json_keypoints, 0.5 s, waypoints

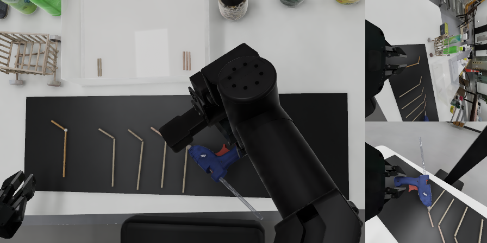R 435 -201 83, -51 -13 -85, 68 54 -49, 32. L 362 268 104, 71 -21 -67, -28 -96 0, 21. Camera 444 -207 862, 5 16 -99, -1 -99 -16
{"right": {"points": [496.4, -185.3, 184.7, 417.4, -215.6, 95.7, 452.9, -187.2, 69.8]}, "left": {"points": [276.0, 292.3, 184.1, 355.8, 248.2, 103.5, 367.2, 287.2, 103.6]}}

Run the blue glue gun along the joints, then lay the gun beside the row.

{"right": {"points": [461.9, -260.3, 181.2, 420.3, -256.6, 68.2, 433.8, -242.1, 65.5]}, "left": {"points": [276.0, 292.2, 184.2, 355.8, 247.9, 103.6, 367.2, 287.1, 103.7]}}
